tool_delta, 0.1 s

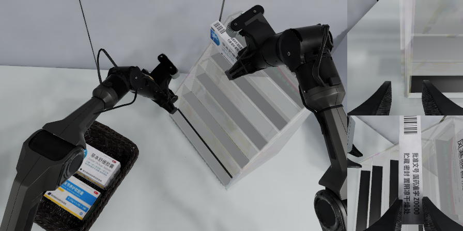R 185 546 476, -17 80 58, 81 -22 54, 21. L 23 793 531, 51 80 32, 55 -2 -83, 31. Camera 897, 3 86 50, 100 -4 0

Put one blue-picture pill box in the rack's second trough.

R501525511500501500498 L501501522500501500499
